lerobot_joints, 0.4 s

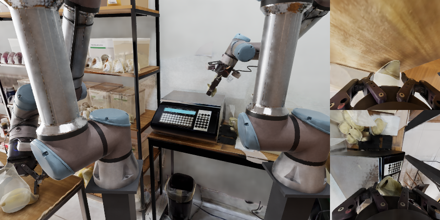R joints 86 -87 120 -129 -65 -72, 496 -91 276, 14 41 -90, -94 33 1, 66. L joints 144 -87 146 -107 -65 -153, -121 560 132, -71 -24 -66, 31 -95 1, 87. Camera -543 124 578, 93 3 -37, 3 -100 0
{"right_j1.pos": 86.2, "right_j2.pos": -87.1, "right_j3.pos": 119.6, "right_j4.pos": -129.3, "right_j5.pos": -65.3, "right_j6.pos": -72.2, "right_grip.pos": 76, "left_j1.pos": 144.1, "left_j2.pos": -86.8, "left_j3.pos": 146.3, "left_j4.pos": -107.4, "left_j5.pos": -64.6, "left_j6.pos": -153.2, "left_grip.pos": 99}

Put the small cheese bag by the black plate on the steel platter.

{"right_j1.pos": 98.3, "right_j2.pos": -66.0, "right_j3.pos": 92.8, "right_j4.pos": -124.5, "right_j5.pos": -65.6, "right_j6.pos": -70.3, "right_grip.pos": 30, "left_j1.pos": 138.1, "left_j2.pos": -94.0, "left_j3.pos": 135.9, "left_j4.pos": -88.1, "left_j5.pos": -68.7, "left_j6.pos": -158.0, "left_grip.pos": 100}
